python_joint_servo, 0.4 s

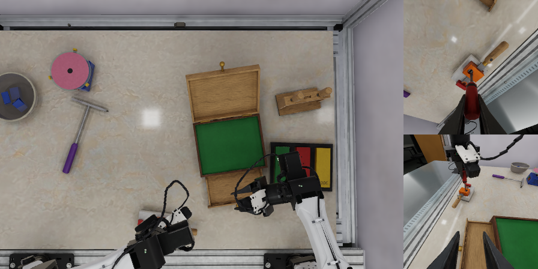R joints 12 92 59 -62 -65 -97, 219 -201 155, -22 88 -43, 97 24 0, 39. L joints -71 122 117 -86 0 -17, 134 20 143, 0 2 -100, -80 -59 -1, 19. Camera 355 -94 1230, 5 -1 -100, 0 -100 1
right.servo_j([0.203, 1.602, 1.027, -1.090, -1.128, -1.685])
right.gripper.move(0.039)
left.servo_j([-1.233, 2.123, 2.040, -1.508, -0.006, -0.301])
left.gripper.move(0.019)

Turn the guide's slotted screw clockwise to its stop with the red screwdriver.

right.gripper.move(0.040)
left.servo_j([-1.229, 2.128, 2.018, -1.482, -0.007, -0.314])
left.gripper.move(0.000)
